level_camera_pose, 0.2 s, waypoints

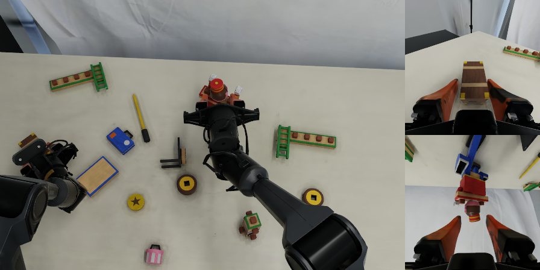R 40 794 499, -2 49 87, -100 1 -3, 56. L -425 950 430, -59 49 64, 74 1 68, 63. Camera 989, 0 89 46, 100 0 0
R510699375498549587400501497056 L394737357441549564574501568063

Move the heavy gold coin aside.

R509699374498549587400501497057 L401732353443549566575497566063
